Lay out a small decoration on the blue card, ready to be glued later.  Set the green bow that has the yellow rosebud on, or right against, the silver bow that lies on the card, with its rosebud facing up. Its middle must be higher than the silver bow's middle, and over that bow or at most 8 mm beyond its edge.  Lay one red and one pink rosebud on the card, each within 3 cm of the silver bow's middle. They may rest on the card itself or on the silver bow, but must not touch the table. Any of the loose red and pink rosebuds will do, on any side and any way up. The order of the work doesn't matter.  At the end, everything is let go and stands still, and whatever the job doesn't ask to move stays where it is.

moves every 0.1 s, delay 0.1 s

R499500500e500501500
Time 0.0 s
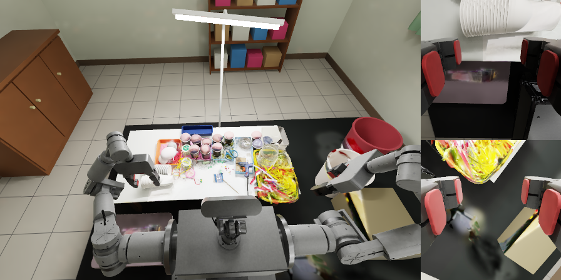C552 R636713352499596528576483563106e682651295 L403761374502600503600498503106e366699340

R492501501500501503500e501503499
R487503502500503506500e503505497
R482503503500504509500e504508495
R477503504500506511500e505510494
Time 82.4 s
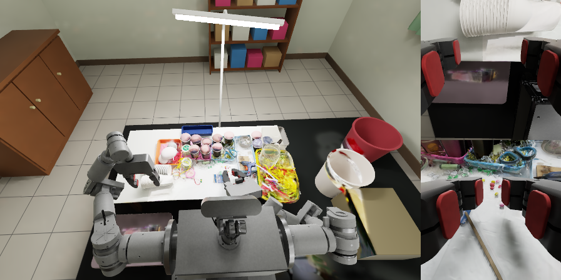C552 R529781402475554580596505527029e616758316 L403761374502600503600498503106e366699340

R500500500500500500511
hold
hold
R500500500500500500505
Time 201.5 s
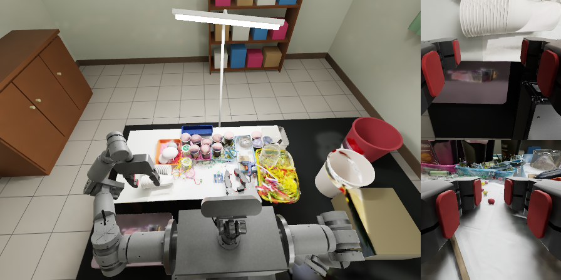C552 R533789406475524594597500525046e622763271 L403761374502600503600498503106e366699340

hold
R500500500500500500508
R500500500500500500507
hold
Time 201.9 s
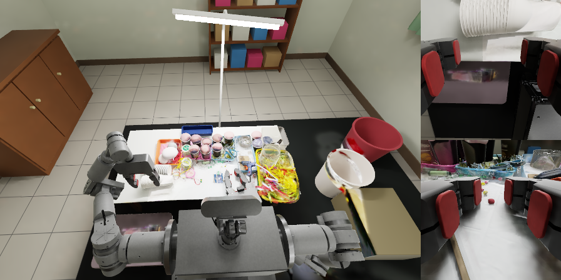C552 R533789406475524594597500525043e622763271 L403761374502600503600498503106e366699340

hold
R500500500500500500509
R500500500500500500505
hold
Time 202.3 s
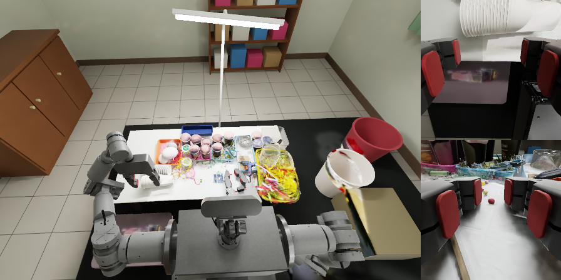C552 R533789406475524594597500525039e622763271 L403761374502600503600498503106e366699340

hold
R500500500500500500511
hold
hold
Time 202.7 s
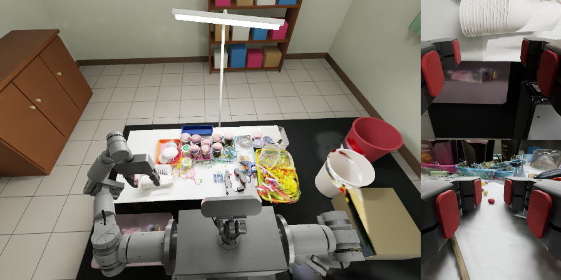C552 R533789406475524594597500525036e622763271 L403761374502600503600498503106e366699340

R500500500500500500506
R500500500500500500508
hold
hold
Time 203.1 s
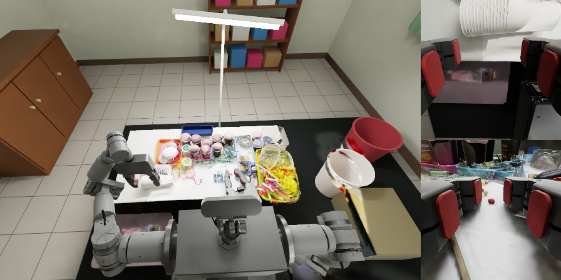C552 R533789406475524594597500525033e622763271 L403761374502600503600498503106e366699340

R500500500500500500508
R500501500500500500507
hold
hold
